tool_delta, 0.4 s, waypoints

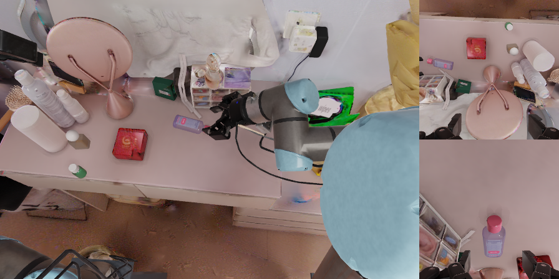R -21 691 396, -67 71 22, -31 0 -95, 70. L -336 339 317, 5 88 47, -100 1 8, 88. Camera 771, -3 90 43, 100 3 0

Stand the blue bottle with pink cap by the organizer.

R504501581499500499501
